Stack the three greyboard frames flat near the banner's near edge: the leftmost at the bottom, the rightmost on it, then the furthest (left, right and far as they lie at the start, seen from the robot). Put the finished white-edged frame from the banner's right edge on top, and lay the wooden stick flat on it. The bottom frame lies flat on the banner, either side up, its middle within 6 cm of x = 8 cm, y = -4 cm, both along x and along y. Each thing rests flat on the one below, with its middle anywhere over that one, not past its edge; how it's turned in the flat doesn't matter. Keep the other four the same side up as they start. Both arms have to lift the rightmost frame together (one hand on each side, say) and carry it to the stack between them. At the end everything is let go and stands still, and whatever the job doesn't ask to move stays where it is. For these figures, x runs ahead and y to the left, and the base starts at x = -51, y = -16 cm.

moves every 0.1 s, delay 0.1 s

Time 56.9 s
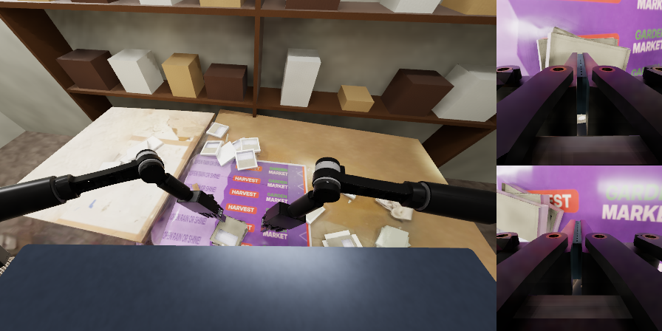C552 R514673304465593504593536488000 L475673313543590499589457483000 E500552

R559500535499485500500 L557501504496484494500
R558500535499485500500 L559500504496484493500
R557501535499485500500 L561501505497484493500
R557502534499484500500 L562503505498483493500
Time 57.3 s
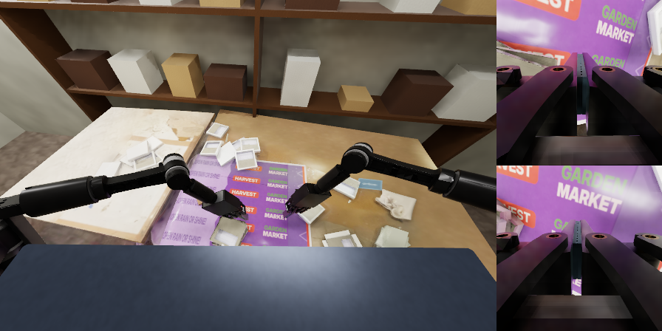C552 R538673318464593495592536513000 L498673315551586505585449510000 E500552

R556505534499483500500 L564505504498483492500
R555507534500483500500 L566507504498483492500
R554510533500483499500 L567510504499483492500
R551511532499483500500 L567511504500483492500
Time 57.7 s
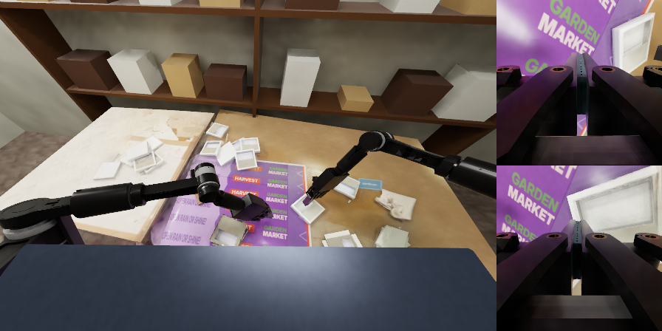C552 R563676333467593486586536537000 L525676318557580517573441535000 E500552

R544511528499485500500 L561510504501485493500
R539510525500487500500 L555509503501487494500
R526506517500491500500 L539506502500491495500
R515504510499495500500 L526503499500495497500
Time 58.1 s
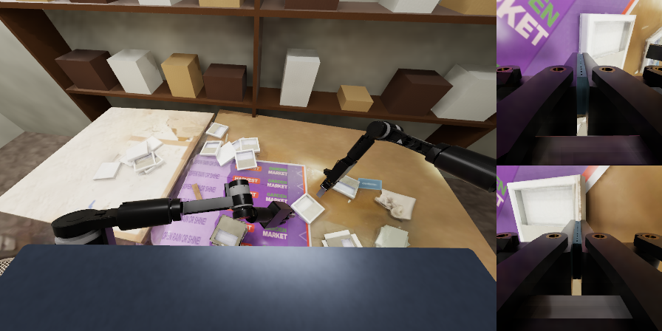C552 R582680344471593479576536555000 L548681320559575530557435550000 E500552

R506502505500497500500 L511502500501497499500
R501501501 L504500499
hold
hold
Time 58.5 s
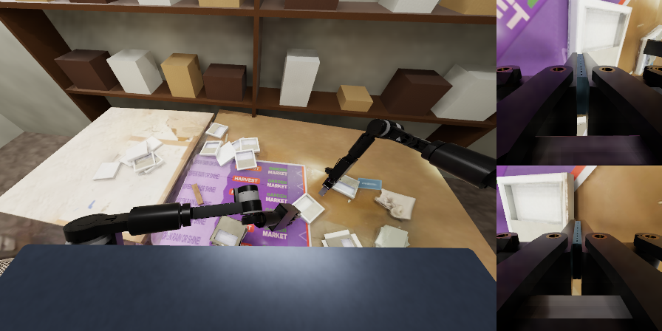C552 R584681346472593477573536558000 L552681320559573533554433551000 E500552

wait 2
R500508500 L500508500
R500516499 L501516500
R499523498499501500500 L502523501
R498527497 L502527501499501500500
